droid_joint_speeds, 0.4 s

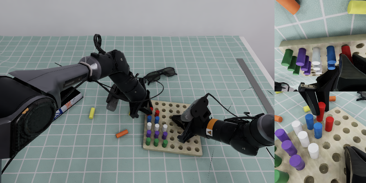R joints 16 109 -28 -37 -46 10, 331 -114 25, 58 60 -55, 71 -70 -1, 0. L joints -33 124 -93 -34 57 -90, 354 -19 49, -10 -49 -87, 98 -21 1, 12. Camera 25 32 554, 63 -2 -78, -2 -100 2

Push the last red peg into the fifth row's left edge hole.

[0.00, 0.00, 0.00, 0.00, 0.00, 0.00, 1.00, -0.01, 0.04, 0.00, 0.00, -0.02, 0.00, 1.00]
